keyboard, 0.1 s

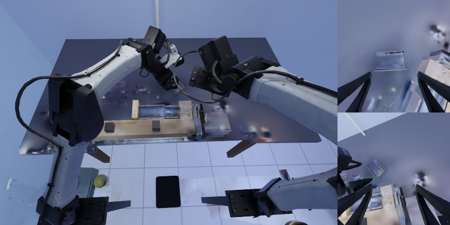R 149 435 371, 1 77 63, 96 17 -22, 91. L 17 515 456, 49 83 27, 52 -2 -86, 97. Camera 612, 2 87 49, 100 -2 0

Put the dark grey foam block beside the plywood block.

L> d1 f7 w2
